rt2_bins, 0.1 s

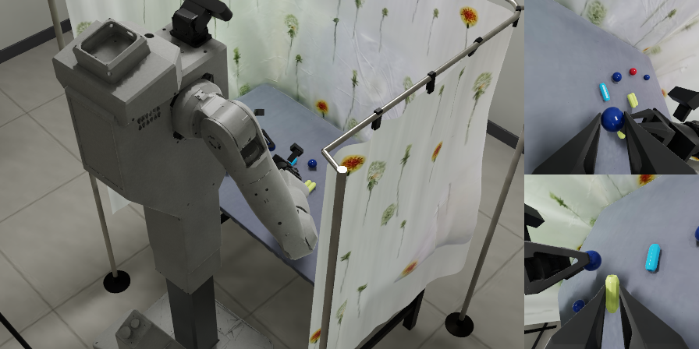R 494 38 67, 52 73 -45, 37 -67 -65, 19. L 525 91 97, 50 -69 -53, -29 -71 65, 33. Base. Head 0 57. Camera -998 -1181 1989, 53 45 -72, 65 -76 0

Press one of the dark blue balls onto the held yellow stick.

0 129 128 129 128 128 128 246 131 124 130 114 134 125 204 128 128 128 128 128
